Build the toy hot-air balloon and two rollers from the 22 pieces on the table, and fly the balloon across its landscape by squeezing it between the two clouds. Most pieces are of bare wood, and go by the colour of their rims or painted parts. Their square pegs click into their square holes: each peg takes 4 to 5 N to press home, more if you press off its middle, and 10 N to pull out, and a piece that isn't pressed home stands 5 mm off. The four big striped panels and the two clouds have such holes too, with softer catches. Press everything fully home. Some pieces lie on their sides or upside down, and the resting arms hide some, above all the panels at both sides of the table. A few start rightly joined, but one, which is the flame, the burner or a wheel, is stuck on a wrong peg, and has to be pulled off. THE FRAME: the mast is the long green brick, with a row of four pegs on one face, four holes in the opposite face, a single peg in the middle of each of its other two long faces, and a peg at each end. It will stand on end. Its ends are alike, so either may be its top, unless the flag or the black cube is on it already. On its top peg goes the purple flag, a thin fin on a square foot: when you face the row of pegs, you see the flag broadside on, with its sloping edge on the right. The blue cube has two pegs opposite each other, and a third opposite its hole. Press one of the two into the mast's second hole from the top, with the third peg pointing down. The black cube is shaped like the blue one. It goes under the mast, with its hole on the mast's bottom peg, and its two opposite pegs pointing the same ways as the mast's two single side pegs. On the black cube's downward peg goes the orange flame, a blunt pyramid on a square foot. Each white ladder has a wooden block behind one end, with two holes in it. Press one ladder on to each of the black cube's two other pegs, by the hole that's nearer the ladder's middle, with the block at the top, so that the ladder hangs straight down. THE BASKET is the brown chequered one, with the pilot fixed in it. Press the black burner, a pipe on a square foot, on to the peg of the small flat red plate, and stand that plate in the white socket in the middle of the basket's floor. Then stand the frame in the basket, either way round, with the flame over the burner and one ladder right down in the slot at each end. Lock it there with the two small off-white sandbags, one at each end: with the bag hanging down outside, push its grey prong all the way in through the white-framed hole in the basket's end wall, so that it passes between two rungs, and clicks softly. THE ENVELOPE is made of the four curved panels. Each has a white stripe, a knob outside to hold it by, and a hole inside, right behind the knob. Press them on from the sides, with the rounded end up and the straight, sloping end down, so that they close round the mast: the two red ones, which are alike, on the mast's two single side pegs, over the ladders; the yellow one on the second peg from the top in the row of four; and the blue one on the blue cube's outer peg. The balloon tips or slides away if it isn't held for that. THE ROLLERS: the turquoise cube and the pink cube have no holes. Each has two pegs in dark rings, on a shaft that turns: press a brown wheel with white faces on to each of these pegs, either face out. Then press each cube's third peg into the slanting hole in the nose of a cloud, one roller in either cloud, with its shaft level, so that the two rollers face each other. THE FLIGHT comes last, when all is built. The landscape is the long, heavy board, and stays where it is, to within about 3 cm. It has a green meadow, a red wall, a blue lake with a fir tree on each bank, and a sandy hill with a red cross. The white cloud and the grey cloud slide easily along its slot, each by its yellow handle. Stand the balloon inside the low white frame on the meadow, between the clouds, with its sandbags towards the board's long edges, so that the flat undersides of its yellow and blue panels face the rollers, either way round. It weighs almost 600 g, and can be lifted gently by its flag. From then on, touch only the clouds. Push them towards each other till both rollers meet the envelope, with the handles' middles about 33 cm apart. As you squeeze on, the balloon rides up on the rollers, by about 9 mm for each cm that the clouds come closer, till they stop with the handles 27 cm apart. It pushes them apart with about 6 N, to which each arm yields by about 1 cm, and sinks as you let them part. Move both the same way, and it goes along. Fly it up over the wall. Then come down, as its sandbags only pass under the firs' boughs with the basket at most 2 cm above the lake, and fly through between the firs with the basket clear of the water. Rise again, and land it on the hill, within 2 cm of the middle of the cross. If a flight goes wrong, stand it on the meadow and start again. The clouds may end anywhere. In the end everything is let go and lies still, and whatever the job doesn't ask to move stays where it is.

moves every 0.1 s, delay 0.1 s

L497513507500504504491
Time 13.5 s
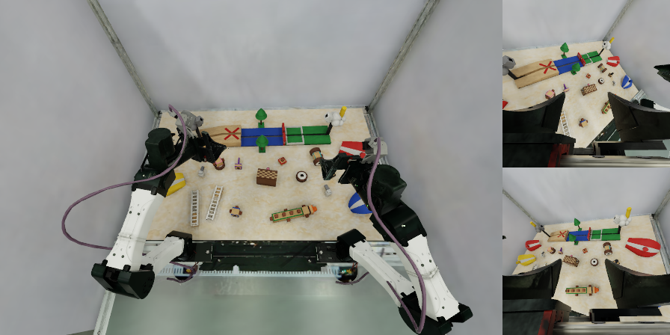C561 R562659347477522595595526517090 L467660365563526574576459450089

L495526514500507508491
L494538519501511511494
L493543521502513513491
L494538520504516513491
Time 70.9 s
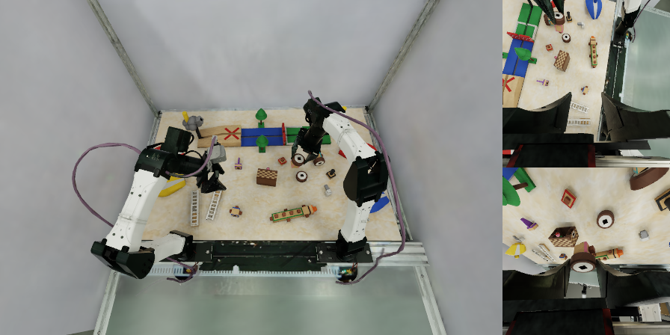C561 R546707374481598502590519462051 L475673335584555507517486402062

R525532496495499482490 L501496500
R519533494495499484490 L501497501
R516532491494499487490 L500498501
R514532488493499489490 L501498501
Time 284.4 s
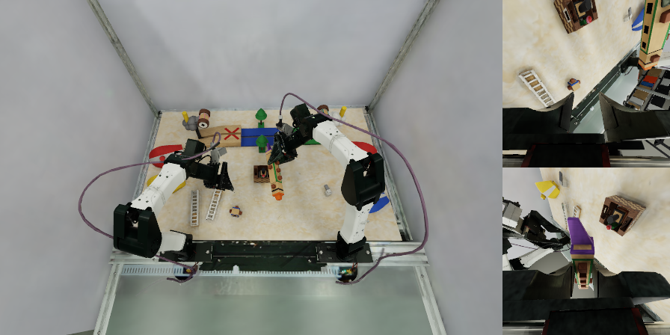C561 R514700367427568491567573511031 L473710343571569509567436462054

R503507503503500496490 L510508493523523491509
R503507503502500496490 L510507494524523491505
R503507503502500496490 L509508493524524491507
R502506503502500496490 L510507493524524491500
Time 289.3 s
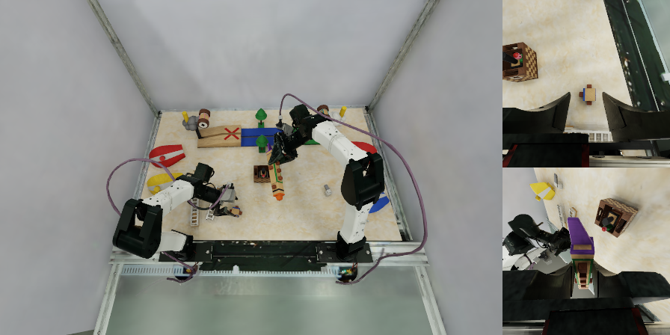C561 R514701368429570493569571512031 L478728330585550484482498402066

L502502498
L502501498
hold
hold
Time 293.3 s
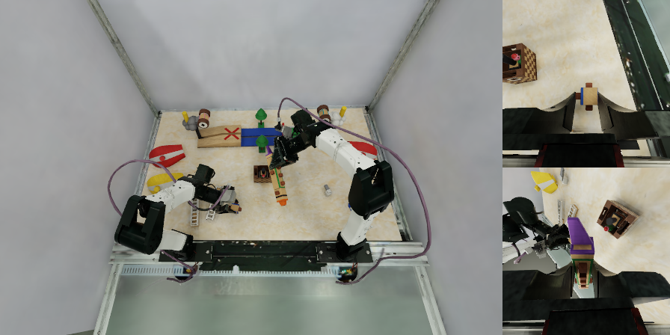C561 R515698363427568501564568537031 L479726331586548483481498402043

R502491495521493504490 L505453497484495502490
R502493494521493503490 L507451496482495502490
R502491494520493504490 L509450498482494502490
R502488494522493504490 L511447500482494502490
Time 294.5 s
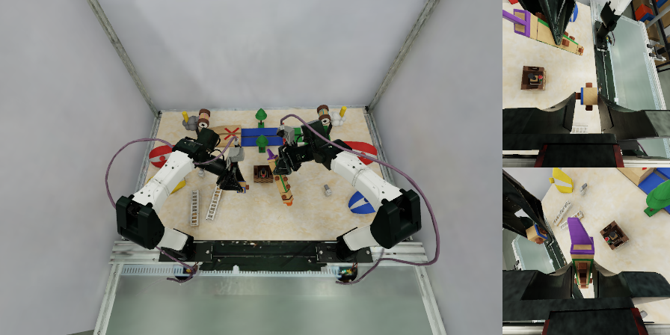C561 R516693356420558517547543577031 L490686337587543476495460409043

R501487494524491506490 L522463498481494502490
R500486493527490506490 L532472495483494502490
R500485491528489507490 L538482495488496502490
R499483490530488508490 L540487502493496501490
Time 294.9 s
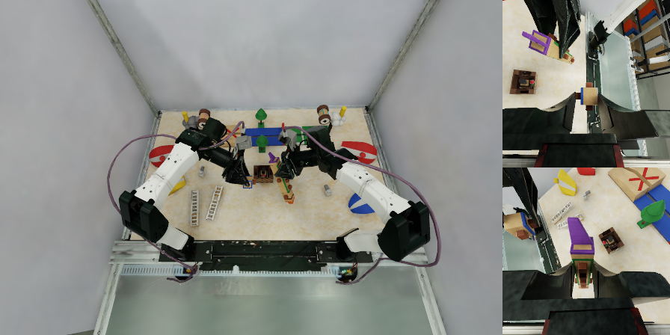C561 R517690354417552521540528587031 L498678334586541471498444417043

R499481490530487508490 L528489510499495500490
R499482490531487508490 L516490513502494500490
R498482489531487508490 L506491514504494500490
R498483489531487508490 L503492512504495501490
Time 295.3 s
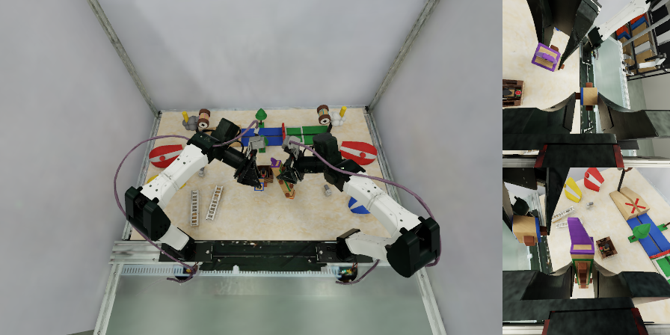C561 R518687350413543524530507595031 L505677333587539469498440420043

R499482489531487508490 L502493511505496501490
R500481491531487508490 L501493511505496501490
R500482490531487508490 L501493511505496501490
R500482490531487508490 L501493511505496501490
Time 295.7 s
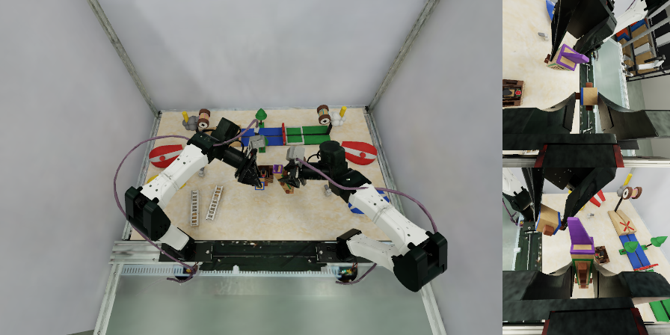C561 R518683346408533523519484597031 L505677333587539469499439420043

R500483489531487507490 L501493511506497501490
R501483489531488507490 L501493511506497501490
R502483490531488507490 L501494511506497501490
R503484489531489507490 L500495510505497501490
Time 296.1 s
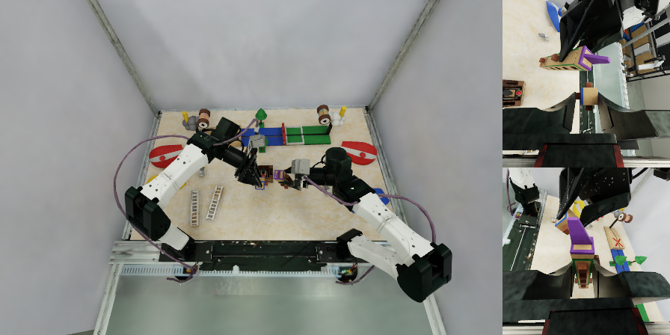C561 R518679341404523519509461592031 L505677334587539469498440420043

R503484490531489507490 L500496509505497501490
R503485489531489507490 L500496509505497501490
R502485489531488507490 L500496509505497501490
R502485488531488507490 L500496509505497501490
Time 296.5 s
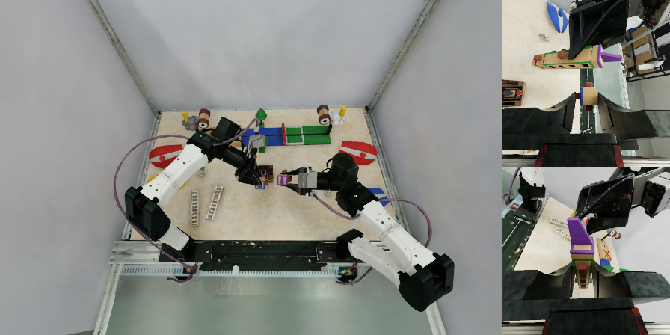C561 R519676337402514513502440580031 L505677334587539469498440420043

R498486488531488507490 L500496509505497501490
R494488488531488507490 L500495509505497501490
R490491491524491506490 L500495508504497500490
R489494495518495505490 L500497505503498500490
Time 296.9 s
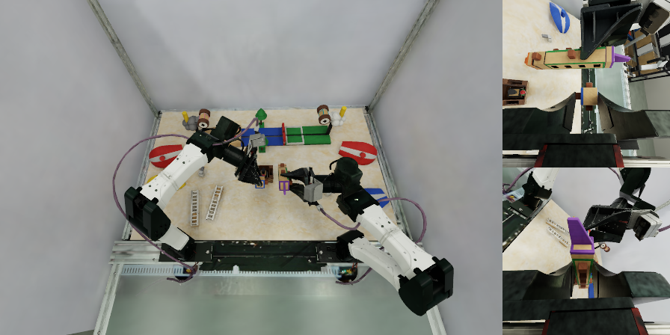C561 R518673334400507505498422563031 L505676335587540472500442418043

R488496497512497503490 L500498503
R490499500508499502490 L499498502
R492501504506501502490 L499498502
R492502506505503502490 L499498502
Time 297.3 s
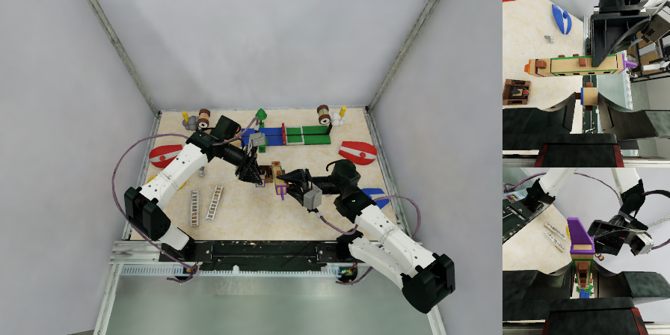C561 R514671331400505499495417556031 L505676336587541472501443418043

R493500507505503502490 L499498502
R495501506505504501490 L499498502
R498501506504504501490 L499498502
R500500506504504501490 L500498502
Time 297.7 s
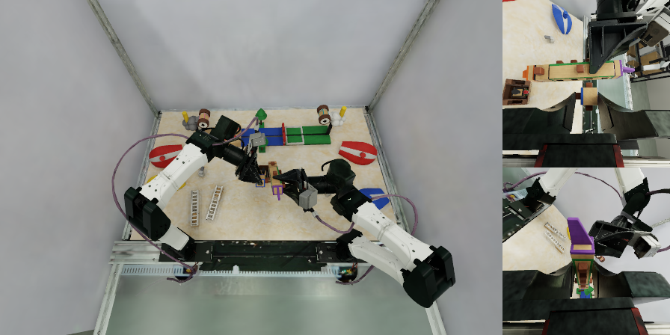C561 R512672332400505499495417556031 L505676336587541472501443418043

R501500506503503502490 L500498501
R501500505503503502490 L500497501
R501500505503503502490 L500498500
R502501505503503501490 L500497500
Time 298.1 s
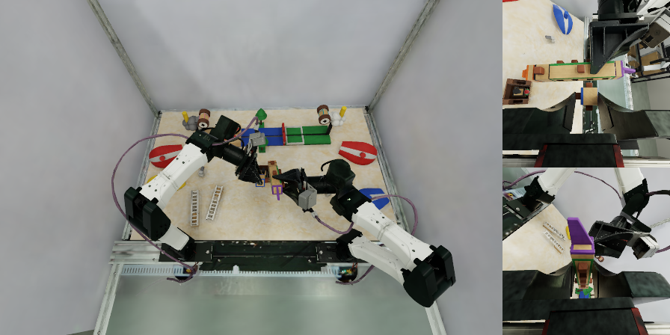C561 R512671332400505499496416555031 L505676336587541473501443418043

R502502505502503501490 L500498500
R502502504502503501490 L500498500
R502502504502503501490 L500498500
R502502505502503501490 L500498500
R502502505502503501490 L500498500
R502502504502503501490 L500498500
R501501502501502500490 L501497498499498500490
R500500500500500500490 L502497496497496499490
L502497496497496499490
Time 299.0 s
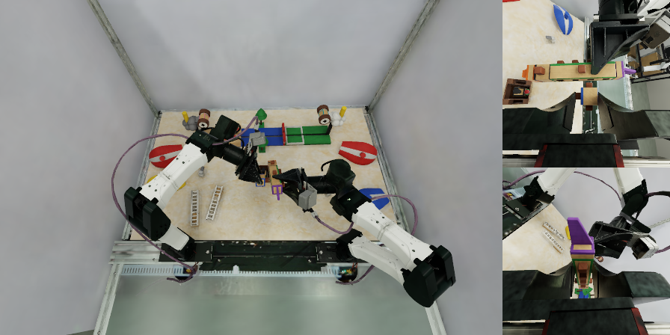C561 R512672332400505499496417555031 L506676337588541474503443418043

L502499495498498500490
R500498501 L502502494
R500498501 L502505495
R500498501 L502506496
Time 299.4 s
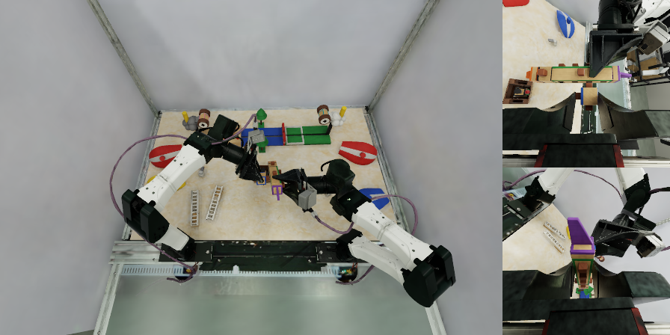C561 R512672332400505499495417556031 L506674337589540477504442419043

R500497501 L501505496
R500498501 L501505495
R500498501 L501506495
R500498501 L501506495
R500498501 L501506495
R500497501 L501506495
R500497501 L501506495
R500498501 L500506495
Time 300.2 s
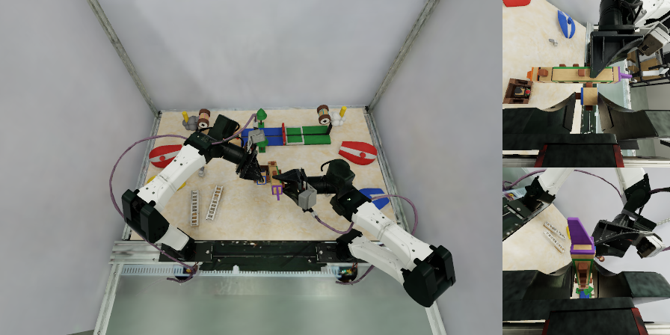C561 R512672332400505499495417556031 L507674337589540477505442419043

R500498501 L500505496
R500498501 L499504497
R500498501 L499502498
R500498501 L499502498
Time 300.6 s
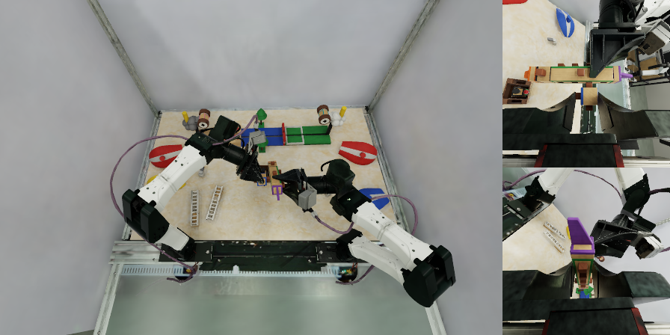C561 R512672332400505499495417555031 L507675337588540476505442419043

R500498501 L499502498
R500498501 L499502498
L499502498
L499502498
L499501498
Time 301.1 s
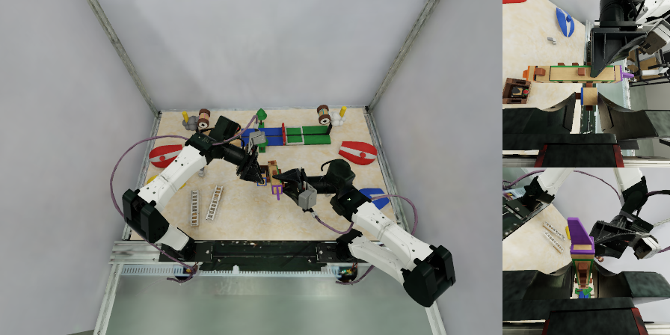C561 R512671332400505499496416555031 L507676336588540476505441419043

L500500499
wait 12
L500499499
L501499498
L502499498
L502499498
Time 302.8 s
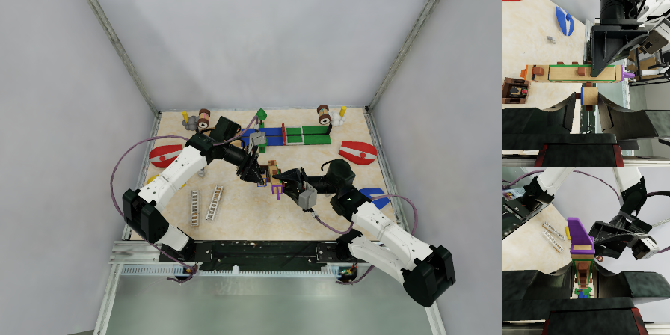C561 R512671332400505499496416554031 L507676336588541475505441419043

hold
hold
hold
hold
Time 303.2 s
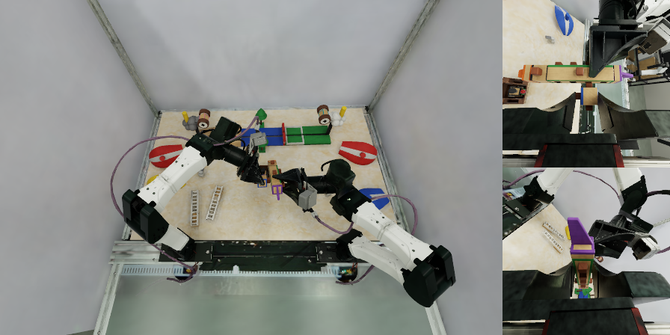C561 R512671332400505499496416554031 L507676335588541475505441420043

hold
hold
hold
hold
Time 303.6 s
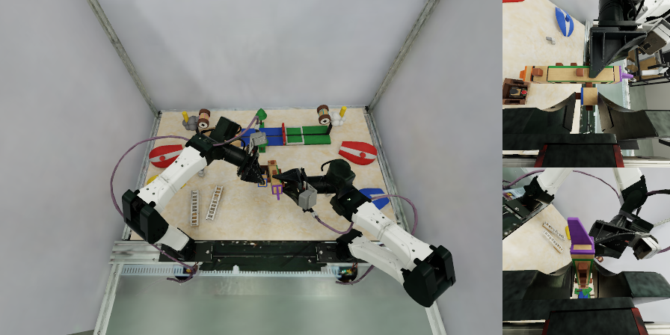C561 R512671332400505499496416554031 L507675336588540476505441419043

hold
hold
hold
L501500500
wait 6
L502500501
L503500501
L503500501
L503500501
L503500501
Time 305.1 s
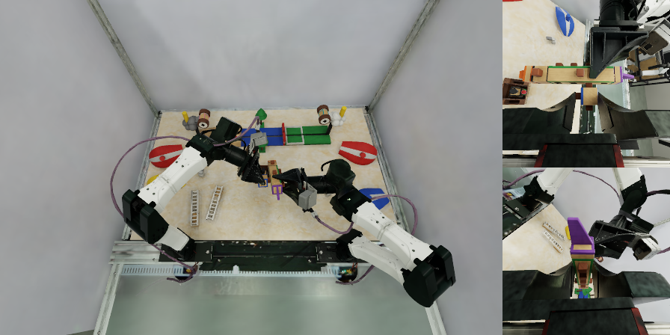C561 R512671332400505499496416554031 L508676335588541476505441419043

L504499501
L503499501
L503499501
L502499501
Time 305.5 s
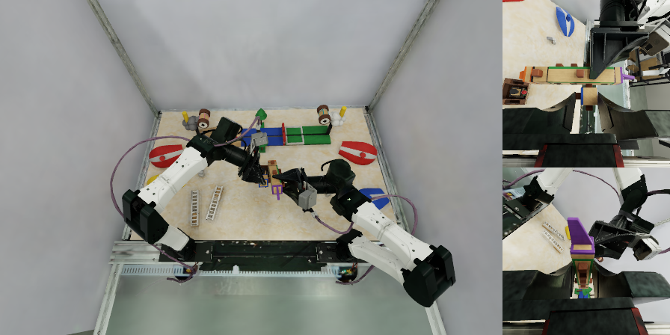C561 R512671332400505499496416554031 L508676335588541476506442419043

L502500501
L502499501
L502499501
L502499501
L502499501
L502500501
L502499501
L502499501
L502499501
L502499501
L502499501
L502499501
L502499501
L502499501
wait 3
